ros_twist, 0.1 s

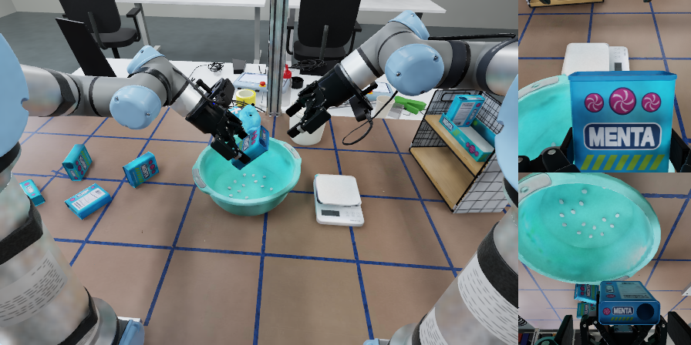R 495 -50 289, -2 70 -72, -100 -4 -1, 88. L 474 45 217, 1 -71 -71, -100 -1 0, 81. Camera -111 -18 674, 74 5 -67, 7 -100 1

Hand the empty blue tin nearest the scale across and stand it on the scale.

right_twist: {linear: {x: -0.006, y: 0.009, z: -0.019}, angular: {x: 0.00, y: 0.00, z: 0.00}}
right_gripper: {position: 0.088}
left_twist: {linear: {x: 0.000, y: 0.000, z: 0.000}, angular: {x: 0.00, y: 0.00, z: 0.00}}
left_gripper: {position: 0.041}
